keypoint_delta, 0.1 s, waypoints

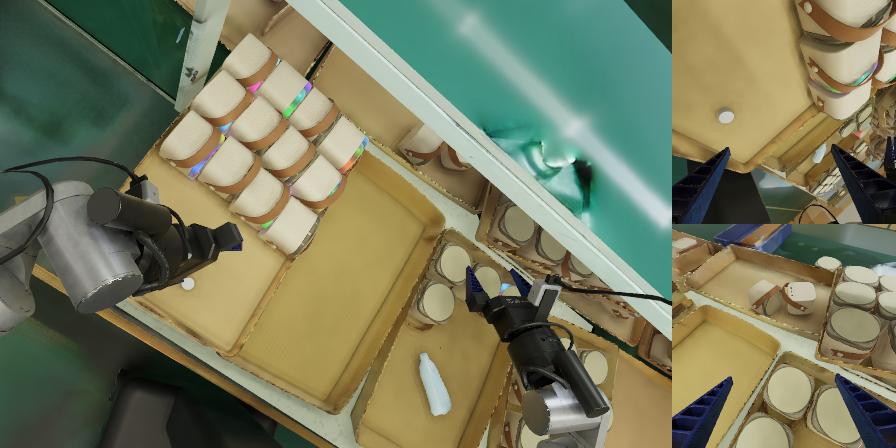R 657 787 42, 3 57 82, 100 -2 -3, 103. L 111 778 46, 54 84 4, 74 -49 45, 103. Camera 1003, 38 92 14, 92 -38 0

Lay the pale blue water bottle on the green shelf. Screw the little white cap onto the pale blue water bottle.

L515503492484522502487496475
